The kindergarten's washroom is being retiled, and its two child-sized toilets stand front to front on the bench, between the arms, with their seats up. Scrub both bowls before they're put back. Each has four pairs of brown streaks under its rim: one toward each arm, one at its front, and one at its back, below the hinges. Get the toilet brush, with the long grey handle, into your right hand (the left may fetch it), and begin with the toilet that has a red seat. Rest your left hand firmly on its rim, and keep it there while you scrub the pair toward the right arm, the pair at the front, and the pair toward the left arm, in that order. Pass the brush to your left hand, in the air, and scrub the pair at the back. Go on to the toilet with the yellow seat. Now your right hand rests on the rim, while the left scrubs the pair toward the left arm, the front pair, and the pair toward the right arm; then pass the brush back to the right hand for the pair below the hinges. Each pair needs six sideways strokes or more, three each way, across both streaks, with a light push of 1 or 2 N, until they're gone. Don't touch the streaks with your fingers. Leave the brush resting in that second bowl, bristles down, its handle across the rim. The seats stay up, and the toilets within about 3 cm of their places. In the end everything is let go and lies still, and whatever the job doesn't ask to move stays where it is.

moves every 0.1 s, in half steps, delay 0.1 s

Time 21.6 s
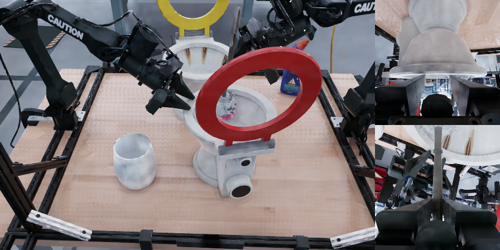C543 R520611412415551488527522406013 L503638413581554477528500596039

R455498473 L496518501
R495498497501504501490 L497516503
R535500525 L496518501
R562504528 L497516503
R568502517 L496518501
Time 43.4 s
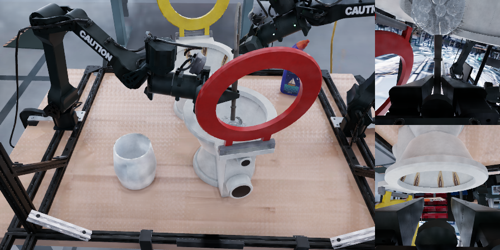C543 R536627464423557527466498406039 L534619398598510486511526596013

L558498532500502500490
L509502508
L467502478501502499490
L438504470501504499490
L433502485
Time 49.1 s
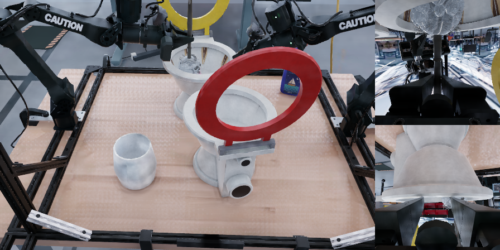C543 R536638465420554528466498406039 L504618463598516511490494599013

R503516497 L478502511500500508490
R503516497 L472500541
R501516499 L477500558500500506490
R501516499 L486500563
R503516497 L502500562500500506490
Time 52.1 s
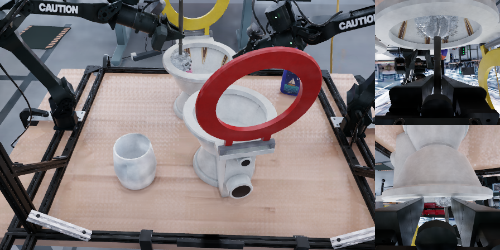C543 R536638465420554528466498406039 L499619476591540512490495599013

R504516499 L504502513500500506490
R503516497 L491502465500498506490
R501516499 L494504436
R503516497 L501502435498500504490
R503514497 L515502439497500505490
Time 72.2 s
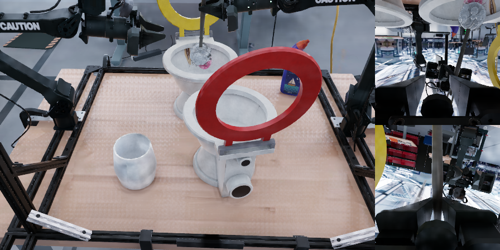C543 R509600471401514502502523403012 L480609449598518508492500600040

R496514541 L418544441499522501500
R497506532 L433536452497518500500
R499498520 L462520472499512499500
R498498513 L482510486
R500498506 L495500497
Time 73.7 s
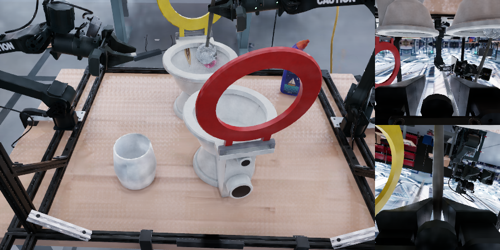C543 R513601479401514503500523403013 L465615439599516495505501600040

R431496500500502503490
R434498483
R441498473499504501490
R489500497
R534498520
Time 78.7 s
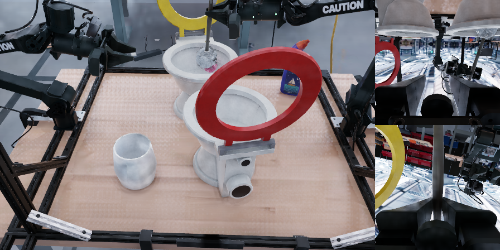C543 R513601469403510521482523404012 L465615439599516495505501600040

R495498488
hold
hold
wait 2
R498506491504496499490
R494510481510490496490
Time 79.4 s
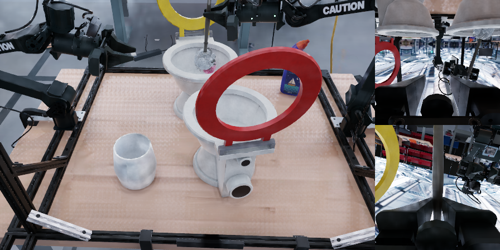C543 R513601467403510520482523404012 L465615439599516495505501600040

R489526464520480490490
R486534448531470486490
R487546437537464481490
R491552433539462481490
R497558436541462480490
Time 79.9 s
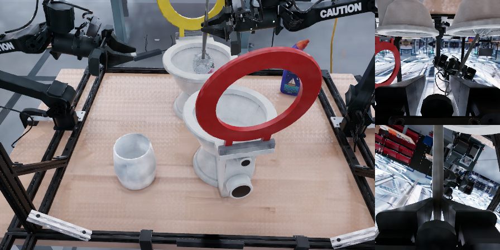C543 R510610454402519498511547412012 L465615439599516495505501600040

R501562441541462480490
R507564445539462481490
R511564450538464482490
R511558461529472485490
R509550474522478489490
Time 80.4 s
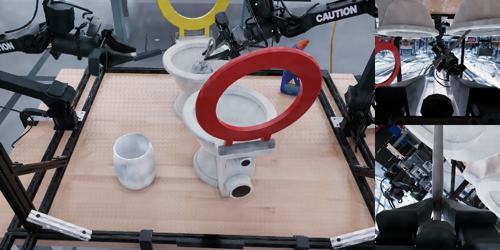C543 R512625441410538477544567440012 L465615439599516495505501600040

R505536488512488495490
R502528493504496499490
R501516499
R500510500
R500504500
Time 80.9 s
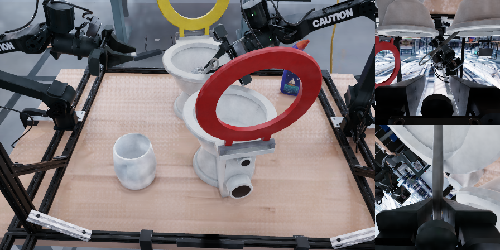C543 R513630440412541475548569446012 L465615439599516495505501600040

R500504500
hold
hold
R501502499500500497517
R501502499500500497517
R500502500500498500514
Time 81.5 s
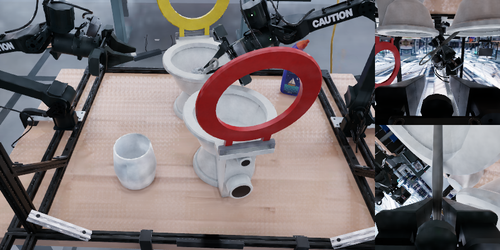C543 R513631439413542475549569446026 L465615439599516495505501600040

hold
hold
hold
hold
R510494502
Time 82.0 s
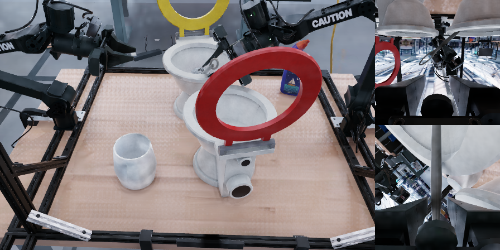C543 R513631440413541474548569446027 L465615439599516495505501600040

R521490505
R543482510497504500500
R562478509495506497500
R584474501482518495500
R598476493471530494500
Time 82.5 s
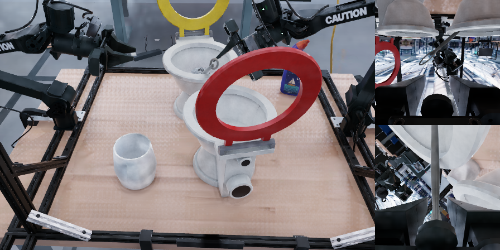C543 R525626441412541477547566441027 L465615439599516495505501600040

R609478484453544499500
R615480478446550503500
R618482476439548509500
R618482476438544518500
R606484478439536522500
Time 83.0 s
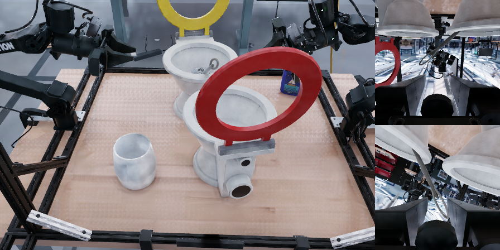C543 R554620435405532496514530406027 L465615439599516495505501600040

R593484481443528526500
R566488487458518522500
R542492490472510517500
R520496498488504508500
R506500500
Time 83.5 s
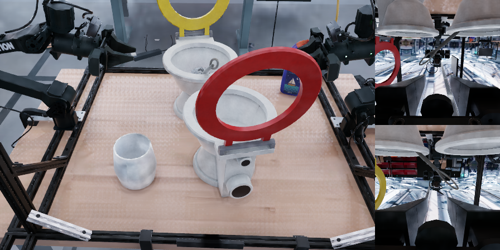C543 R569616433401515505495499400027 L465615439599516495505501600040

hold
hold
hold
hold
hold
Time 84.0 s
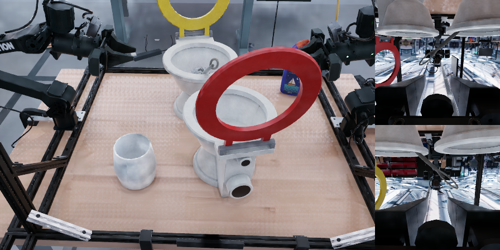C543 R569616433401515504496499400027 L465615439599516495505501600040

hold
hold
hold
hold
hold
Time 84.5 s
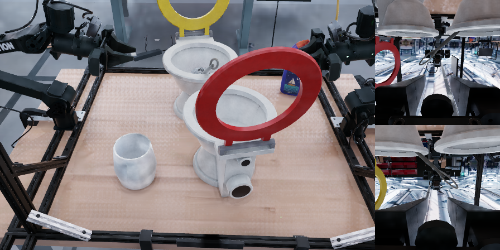C543 R569616433401515504496499400027 L465615439599516495505501600040

hold
hold
hold
hold
hold
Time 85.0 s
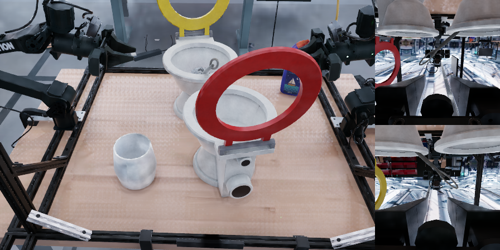C543 R569616433401515504496499400027 L465615439599516495505501600040

done
